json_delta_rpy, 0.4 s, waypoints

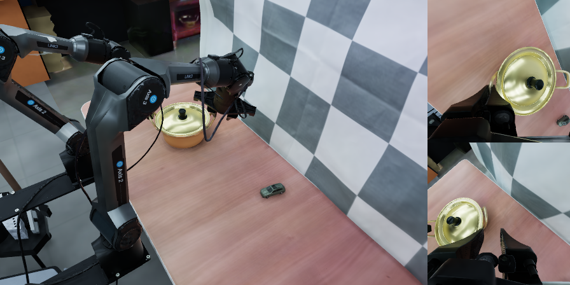R 374 32 129, 21 46 -86, 72 -67 -18, 33. L 215 190 89, 29 2 -96, 82 -52 24, 6. Camera -15 -541 645, 40 63 -67, 85 -53 0

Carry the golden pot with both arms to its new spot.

{"right": {"position": {"x": 0.0, "y": -0.1, "z": 0.0}, "grip": 0.36}, "left": {"position": {"x": 16.7, "y": 10.1, "z": 0.0}, "rotation": {"roll": -0.7, "pitch": -0.4, "yaw": -10.6}, "grip": 0.00}}
